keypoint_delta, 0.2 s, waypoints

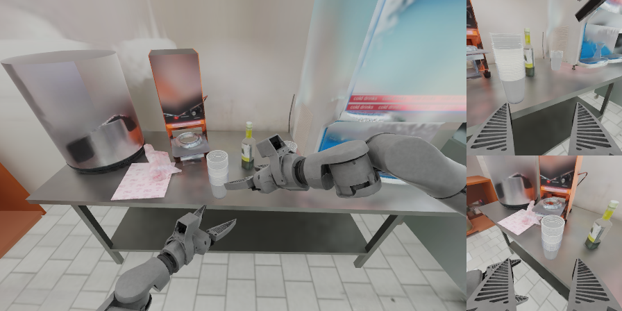R 28 411 451, -51 61 60, 77 0 64, 119. L -58 578 431, 47 31 82, 87 0 -50, 119. Base. Camera 679, 0 59 81, 100 1 0

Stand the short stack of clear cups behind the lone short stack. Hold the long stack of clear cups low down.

R500500500500500500500500500 L500500500 B509503500
